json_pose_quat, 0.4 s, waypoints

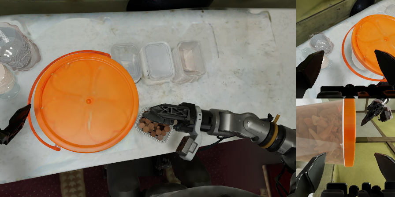R 212 80 196, 17 98 -1, 1 1 100, 81. L 232 346 279, 69 -38 -62, -47 -88 2, 82. Camera 153 199 704, 17 -21 -96, -4 -98 21
{"right": {"position": [0.212, 0.080, 0.196], "rotation": [0.056, 0.066, 0.709, 0.700], "gripper": 0.081}, "left": {"position": [0.232, 0.346, 0.279], "rotation": [0.113, 0.873, -0.216, 0.423], "gripper": 0.082}}

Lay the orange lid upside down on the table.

{"right": {"position": [0.214, 0.082, 0.197], "rotation": [0.059, 0.064, 0.708, 0.701], "gripper": 0.076}}
